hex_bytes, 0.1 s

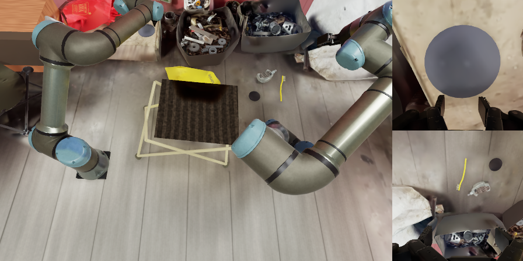R 528 672 654, 1 88 48, -100 0 2, 88. L -248 967 1102, 7 98 19, -93 0 36, 50. Camera 1104, 2 92 40, 100 -2 0

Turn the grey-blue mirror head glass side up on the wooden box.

8008008008008008000008787FF7E08008008006CC
